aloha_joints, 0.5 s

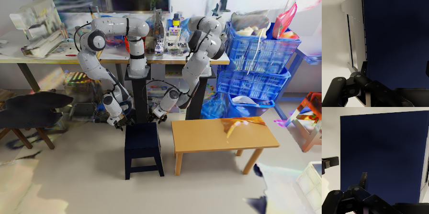R joints -6 -79 154 -109 17 184 -37, -363 142 -261, 14 41 -90, 12 -91 -40, 88. L joints 128 80 17 -110 -63 168 12, -371 340 -322, 10 -26 -96, 3 -96 26, 88. Camera -1305 118 750, 74 -3 -67, -4 -100 0
[2.228, 1.392, 0.289, -1.922, -1.101, 2.937, 0.215, 1.00, -0.105, -1.373, 2.695, -1.905, 0.305, 3.210, -0.646, 1.00]

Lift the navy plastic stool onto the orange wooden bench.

[2.230, 1.390, 0.289, -1.923, -1.095, 2.936, 0.211, 1.00, -0.139, -1.533, 2.696, -1.736, 0.196, 3.197, -0.496, 1.00]
